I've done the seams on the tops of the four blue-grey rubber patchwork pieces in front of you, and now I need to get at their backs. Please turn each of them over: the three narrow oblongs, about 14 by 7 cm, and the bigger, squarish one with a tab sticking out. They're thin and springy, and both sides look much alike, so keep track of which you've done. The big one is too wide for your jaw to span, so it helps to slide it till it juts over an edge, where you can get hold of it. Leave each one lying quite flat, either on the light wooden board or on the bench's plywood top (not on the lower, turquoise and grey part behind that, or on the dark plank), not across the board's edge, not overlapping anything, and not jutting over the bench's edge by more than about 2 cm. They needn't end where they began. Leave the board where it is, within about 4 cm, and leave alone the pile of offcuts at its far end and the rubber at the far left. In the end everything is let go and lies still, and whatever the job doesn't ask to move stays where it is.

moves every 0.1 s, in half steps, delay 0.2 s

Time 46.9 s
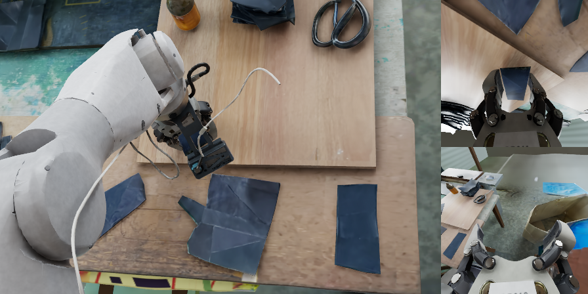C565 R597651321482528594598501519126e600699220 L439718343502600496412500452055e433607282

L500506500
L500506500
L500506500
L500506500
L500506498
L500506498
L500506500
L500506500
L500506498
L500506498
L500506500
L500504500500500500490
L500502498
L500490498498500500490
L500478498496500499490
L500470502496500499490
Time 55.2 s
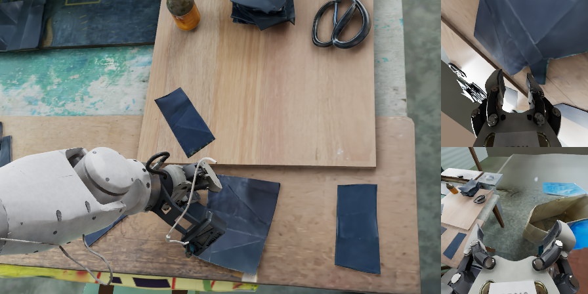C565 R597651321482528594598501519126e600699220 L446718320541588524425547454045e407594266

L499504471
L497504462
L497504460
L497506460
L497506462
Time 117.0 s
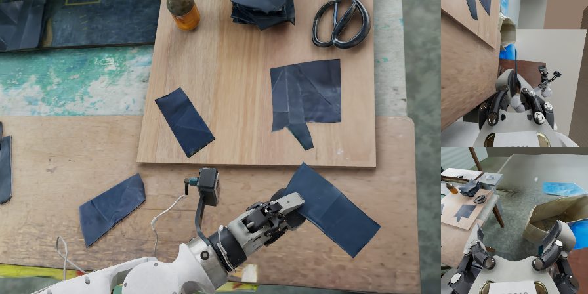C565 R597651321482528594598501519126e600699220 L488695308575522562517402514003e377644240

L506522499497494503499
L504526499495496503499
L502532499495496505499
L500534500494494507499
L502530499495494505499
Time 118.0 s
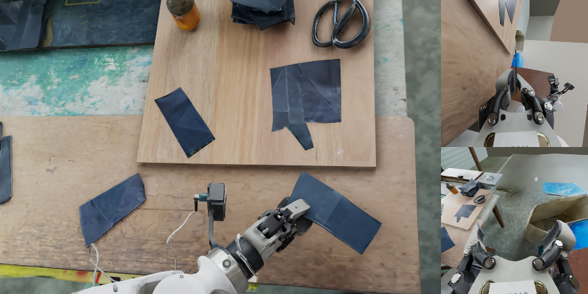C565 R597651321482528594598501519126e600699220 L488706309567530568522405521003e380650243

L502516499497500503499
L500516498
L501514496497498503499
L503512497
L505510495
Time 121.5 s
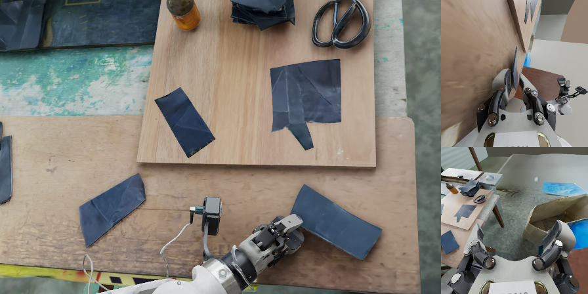C565 R597651321482528594598501519126e600699220 L483714303565540564529408528016e378649239

L483486484
L484482482
L484480482
L484480482
L485484484
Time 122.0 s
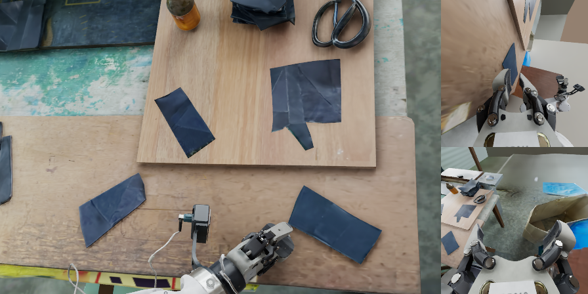C565 R597651321482528594598501519126e600699220 L480711300565540564529408528016e375645236

L490492491
L497498495
hold
hold
hold
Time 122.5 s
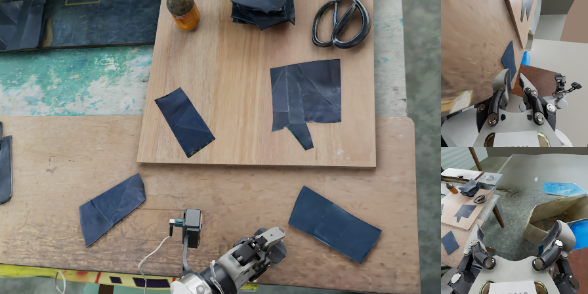C565 R597651321482528594598501519126e600699220 L478709298565540564529408528016e374642233

hold
L498502500518510519529
L498502500537522536529
L500500502553532552520
L500500502563538563500
L500498502568542568500
L502500500570544568500
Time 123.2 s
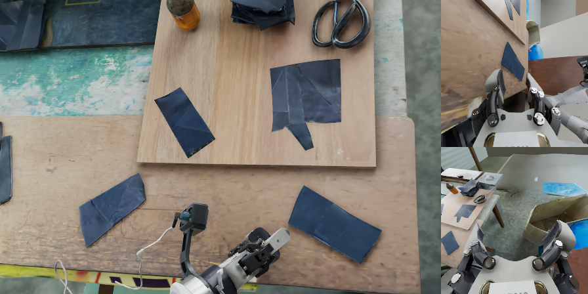C565 R597651321482528594598501519126e600699220 L478709298565540565562423485045e374641234

L500500502570544568500
L500502500569544570500
L500500502571544571500e499504498
L500500502572544569500e499504496
L497500503572542569500
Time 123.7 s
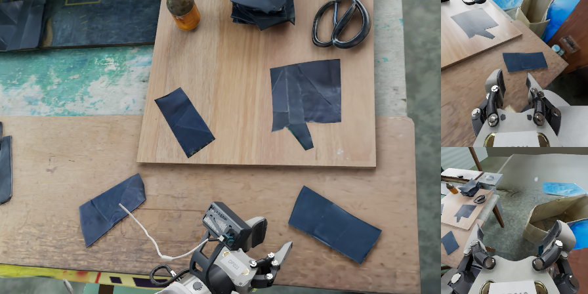C565 R597651321482528594598501519126e600699220 L478709297566540563565511425045e374640235

L497500503571542571500
L500500502570542568500
L502500500567542565500
L500502500560536560500
L500500502553532552500
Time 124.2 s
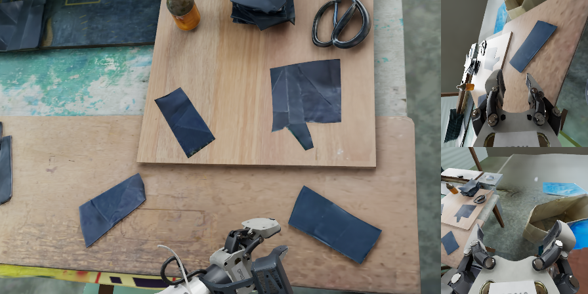C565 R597651321482528594598501519126e600699220 L478709297566540564512578439045e374640235

L502500500543526543500
L501500502535522535500e499506496
L495496511516510518500e498502491
L484494523501498506500
L481492528497494503500
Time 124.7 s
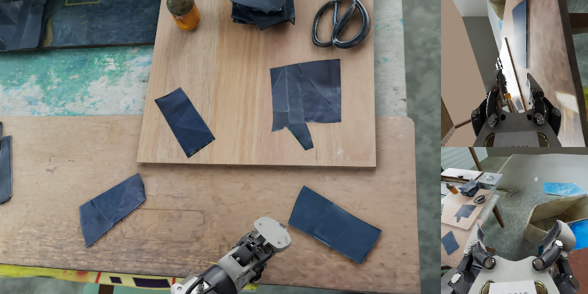C565 R597651321482528594598501519126e600699220 L478709298565542563471591470045e374640236

L483490529497496503500
L483488529497496503500
L480488530497494503500
L480488530497494503500
L487492521
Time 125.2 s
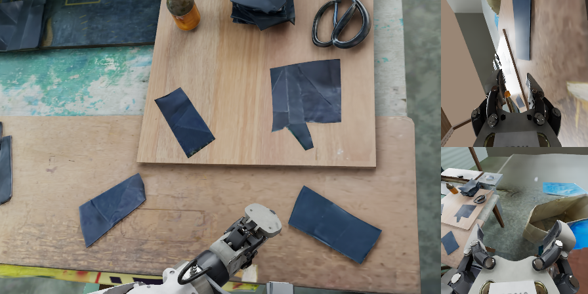C565 R597651321482528594598501519126e600699220 L474708303561546564470589465045e374638235

L488492524500496502500
L486494525495496503500
L482490531497496503500
L480490530498494501500
L480492530497494503500
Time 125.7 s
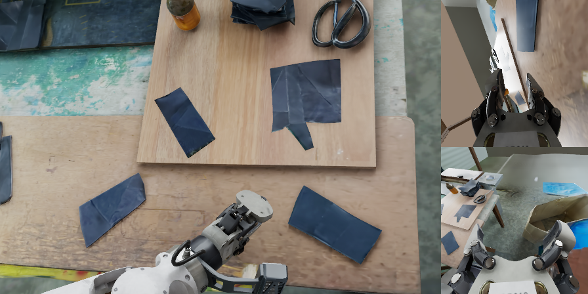C565 R597651321482528594598501519126e600699220 L470707309558550564469586460045e374636235

L480490530497496503500
L482488531497496503500
L486492523
L489492522500496502500
L484494523496494501500
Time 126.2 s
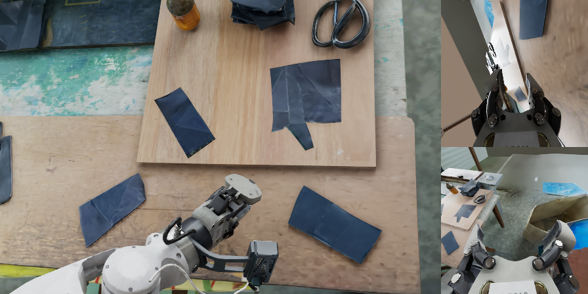C565 R597651321482528594598501519126e600699220 L466705314555553564468584457045e374635235

L483492529495494503500
L482492531497496503500
L484492531498496501500
L482492531497494503500
L485492529497496503500
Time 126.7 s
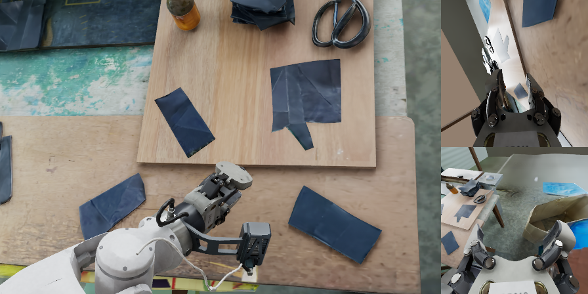C565 R597651321482528594598501519126e600699220 L462705319551558564469582451045e374635236

L490492522
L489494522498496501500
L486496523495496503500
L484492531497496503500
L484492531498494501500
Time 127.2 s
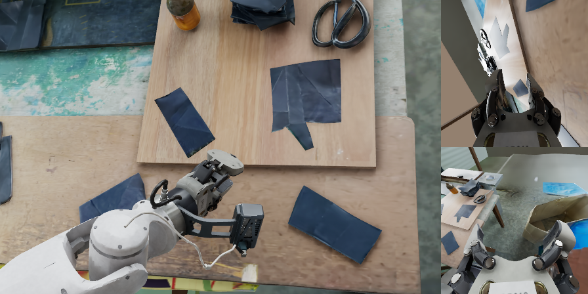C565 R597651321482528594598501519126e600699220 L458705325547562563468578447045e374634237

L485492529498494501500
L483494529497496503500
L482494531495496503500
L489494522
L490494522500496502500e503512505
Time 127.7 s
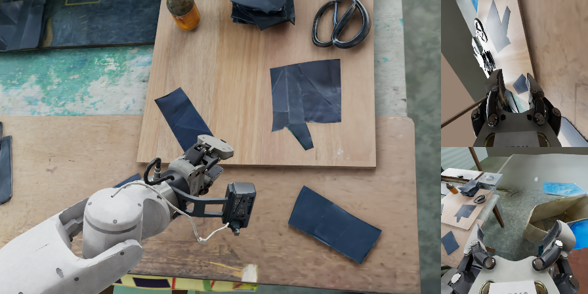C565 R597651321482528594598501519126e600699220 L454704331543565562469575442045e375635239

L488496524497496503500e504512507
L485496529495494503500
L482496531496494501500
L482494531498496501500
L483496529497496503500
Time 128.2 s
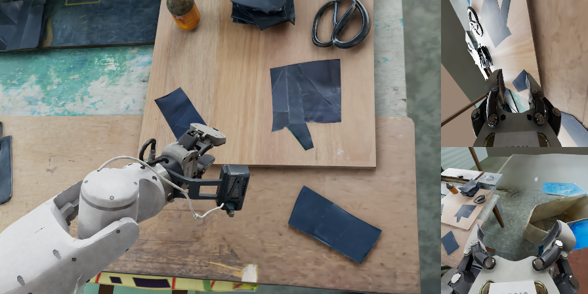C565 R597651321482528594598501519126e600699220 L450704337539569561469572438045e376636242

L485496529495494503500
L491494520
L489494522500496502500
L486498525498496501500
L483498529495496503500
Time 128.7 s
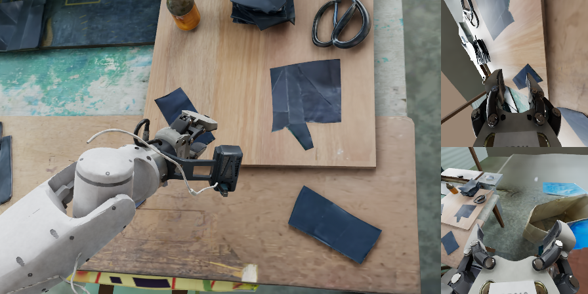C565 R597651321482528594598501519126e600699220 L447704342535572560470569435045e378637245

L483496529495496503500
L485496529498494501500
L484496531498494501500
L485498529495496503500
L490494522
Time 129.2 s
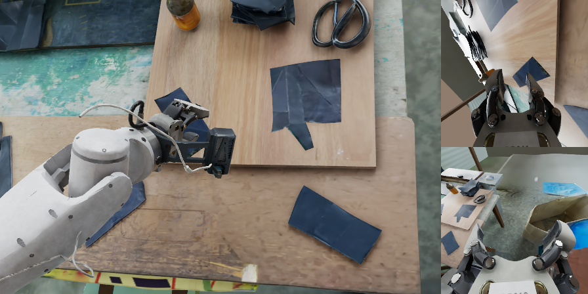C565 R597651321482528594598501519126e600699220 L443705347531575558471566431045e379637248

L490496522498496501500
L486500523496494501500
L485498529497494503500
L483498529497494503500
L485498529496496501500
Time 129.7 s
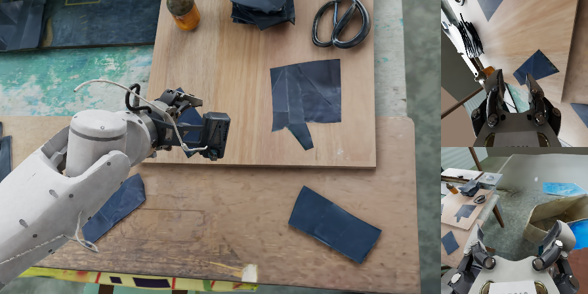C565 R597651321482528594598501519126e600699220 L439705352527578556472562427045e382638252

L483498529496496501500
L482498531497494503500
L489498520
L491500520498496501500
L486502523495496503500
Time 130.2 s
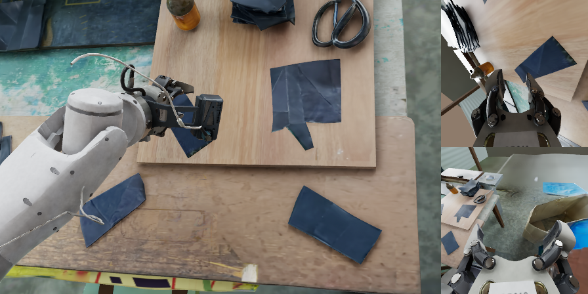C565 R597651321482528594598501519126e600699220 L435706358524580555473559424045e385638256

L485502527495496503500
L483502527495494503500
L483502527495494503500
L485502527496496501500e519486523
L484502525498496501500e517482523
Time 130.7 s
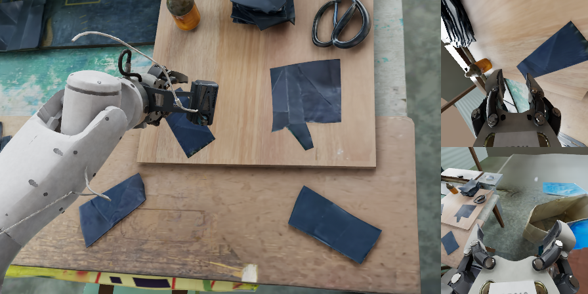C565 R597651321482528594598501519126e600699220 L431707364519584551475555420045e388638261

L485500519497496503500
L489502518
L491502519498496501500
L488502518497496503500
L492502515498496501500
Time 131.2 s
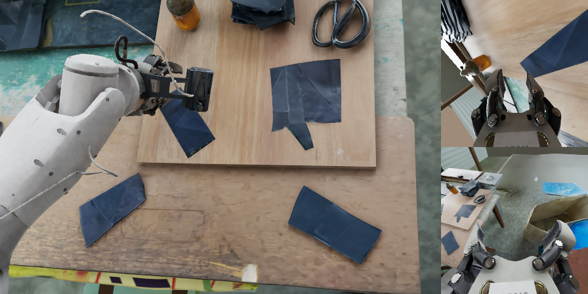C565 R597651321482528594598501519126e600699220 L428708369516585549476552418045e392636265

L492500515e515484516
L493502513498498501500e515480516
L490500514
L493500511498498501500
L494500509
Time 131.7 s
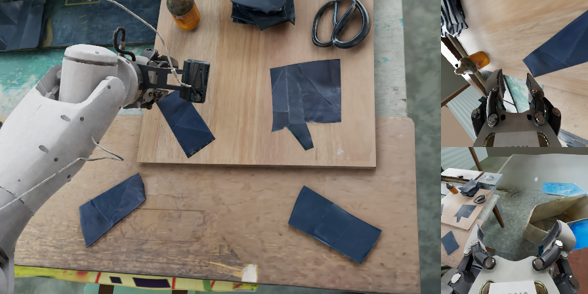C565 R597651321482528594598501519126e600699220 L426709371515586548477550417045e395635268

L496500509
L496500509500498502500
L496500509e514484512
L498500510e513482513
L494498509500498502500
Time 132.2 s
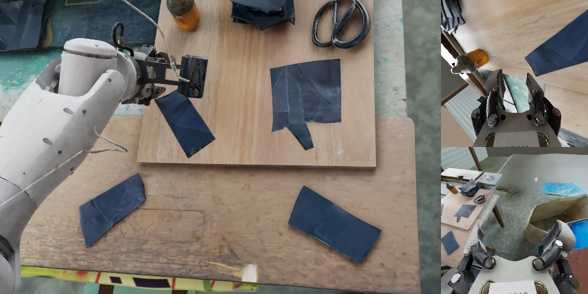C565 R597651321482528594598501519126e600699220 L425710373514587547478549416045e397634270

L494500509
L496498509498498501500
L496500507
L498498510
L496500509e514486512
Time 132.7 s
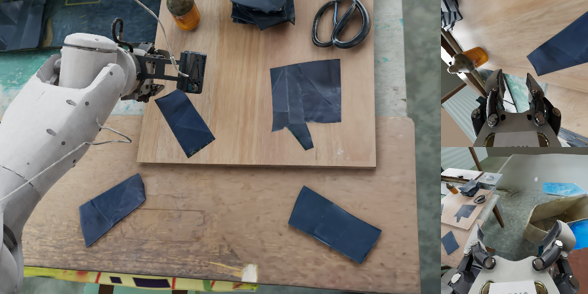C565 R597651321482528594598501519126e600699220 L424710375512588546479548415045e400632272

L497500505498498501500e514484510
L495498503
L499496504
hold
hold
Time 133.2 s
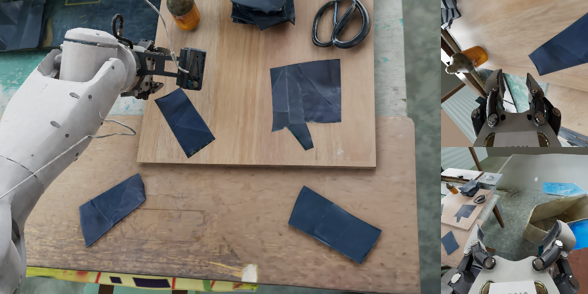C565 R597651321482528594598501519126e600699220 L423710376511589545479546414045e401631274

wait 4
L502510500
L502518500
L500526498
L500524498
L500518498
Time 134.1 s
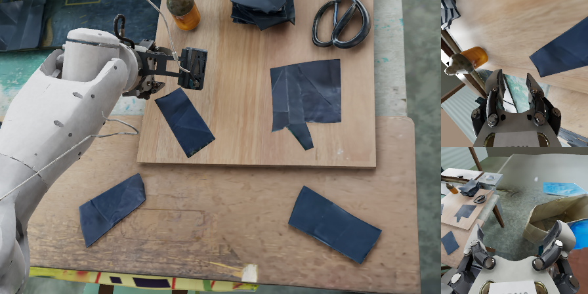C565 R597651321482528594598501519126e600699220 L424713376511588545479547414045e402632274

L500512498
L499510498
L501510496
L501508494e498488500
L504504493e496486499
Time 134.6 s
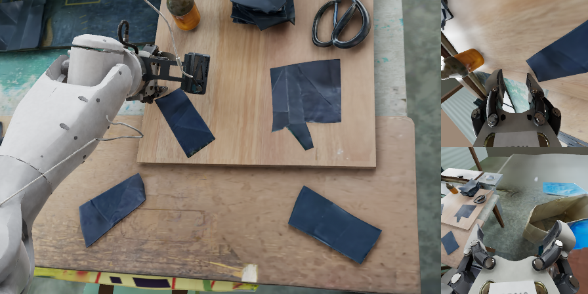C565 R597651321482528594598501519126e600699220 L424715376511589545479547414045e402632274

L505504487
L511504482
L511504478
L514504477
L516504477
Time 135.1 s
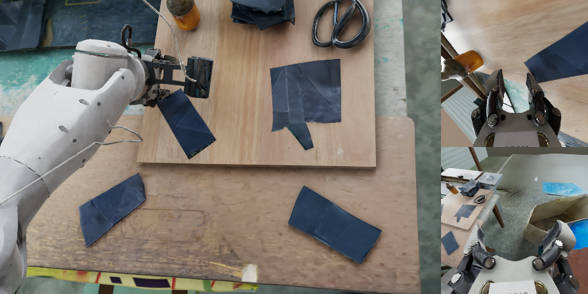C565 R597651321482528594598501519126e600699220 L425715373510588546480547414045e401631273

L516504477
L518504478
L518504478
L518506478
L516506477
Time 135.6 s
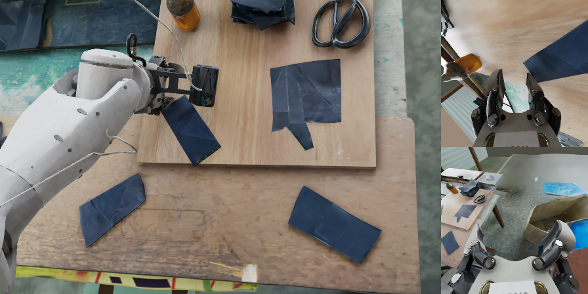C565 R597651321482528594598501519126e600699220 L428715369510588546480547414045e398630271

L512506482e495488497
L512506484e497488497
L511506482
L512506482
L511506482
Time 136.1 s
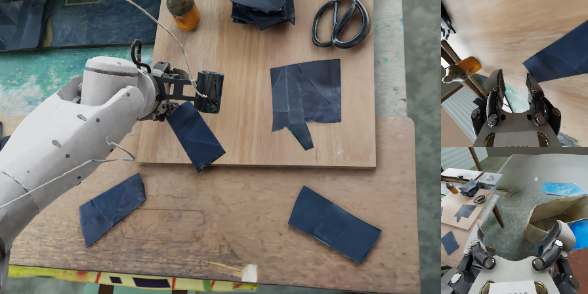C565 R597651321482528594598501519126e600699220 L430715366511588546480547414045e396628270

L510506484
L510506484
L510506486
L510506486
L510506486
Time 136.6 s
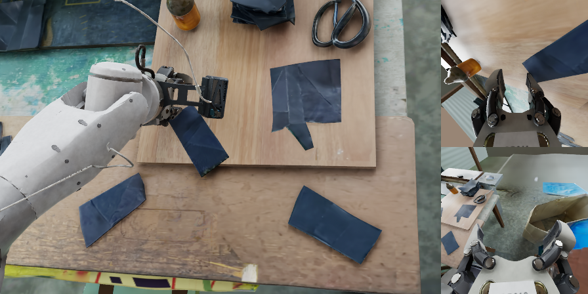C565 R597651321482528594598501519126e600699220 L432715364510588546480547414045e396628269

L510506486
L510506486
L510506484
L507506487
L507506487
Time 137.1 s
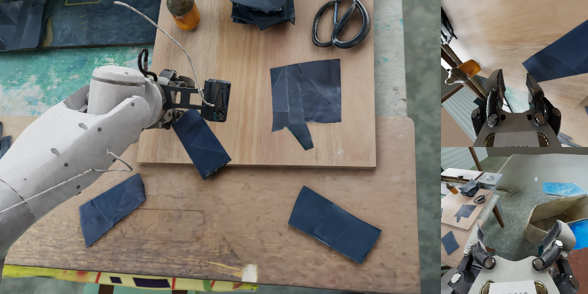C565 R597651321482528594598501519126e600699220 L433715362510588546480547414045e395628268

L507506487
L508506485
L508506485
L510508486
L507508487
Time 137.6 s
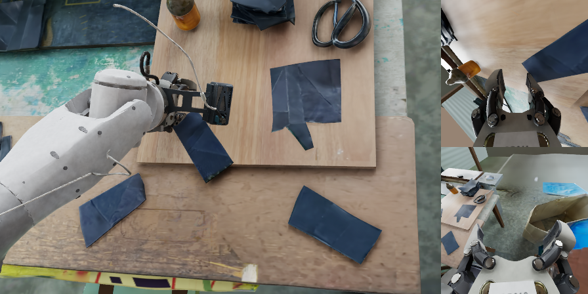C565 R597651321482528594598501519126e600699220 L434715361510588546480547414045e394627268

L507506489
L504506491
L504508491
L504508491
L504506493
L504506493
L504506493
L503506495
L503506495
L501506494
L501506494
L501506494
L501506496
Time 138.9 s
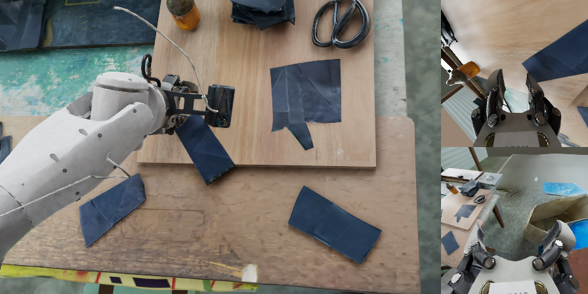C565 R597651321482528594598501519126e600699220 L434715360511588546480547414045e394627267

L501506496
L501506496
L501506496
L501506496
L501506496
L507506489
L510506484
L510494486
L506482491
L501478486507510496500
L497478485514514493500
L494486484512510495500
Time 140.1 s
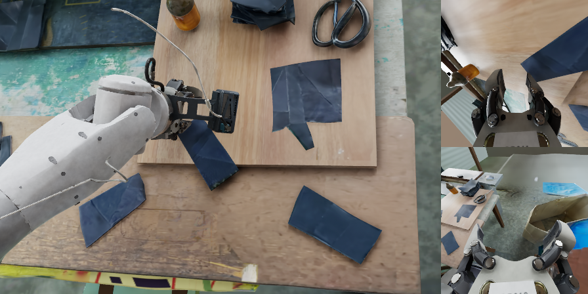C565 R597651321482528594598501519126e600699220 L437713356515587547476549416045e391627264

L498490483512512493500
L498490481514516491500
L493494476514518491500
L497496485510510494500
L496496485510510494500
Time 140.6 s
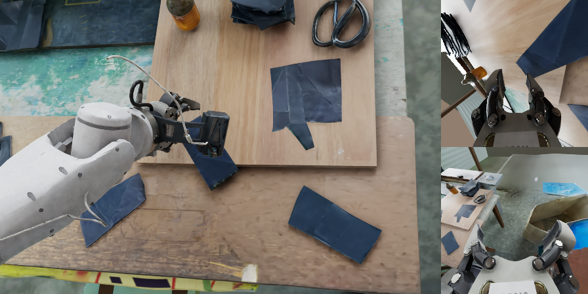C565 R597651321482528594598501519126e600699220 L437712350527581552469558425045e384626257

L500492484514516491500
L493498476514516491500
L493498486508510494500
L496496485508510494500
L497492485514514491500
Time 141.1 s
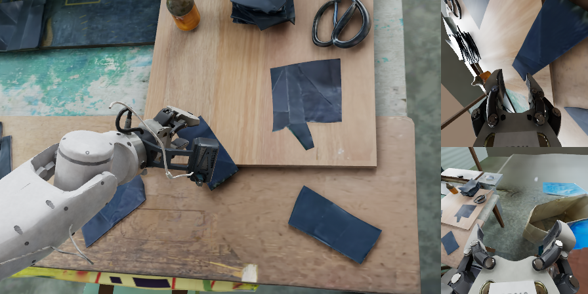C565 R597651321482528594598501519126e600699220 L438711344540574554465567435045e379627249

L494498474514518491500
L494500484509510496500
L495498486510508494500
L500492484514514491500
L493498476514518491500
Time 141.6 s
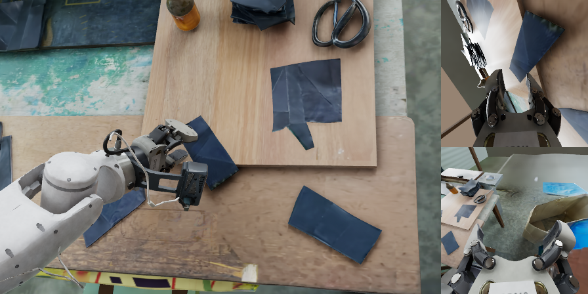C565 R597651321482528594598501519126e600699220 L439711339553565555462576447045e377628244

L493498486509510496500
L491498487509508496500
L498494483514514493500
L496500474514516491500
L491500486510510494500
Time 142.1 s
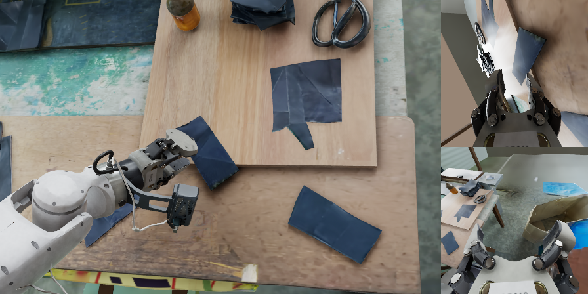C565 R597651321482528594598501519126e600699220 L440710333563556553461582458045e375629241

L491500486509510496500
L496496483514514495500
L495500476512514493500
L494500482510510494500
L497504485509508496500
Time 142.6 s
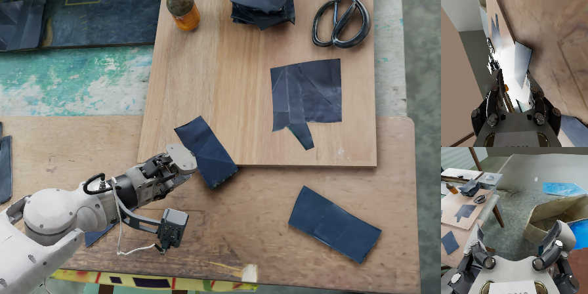C565 R597651321482528594598501519126e600699220 L441710327574547549463588471045e375630239

L502506482509508496500
L504508483507508498500e498512493
L504514493e500514498
L501514502
L501512504
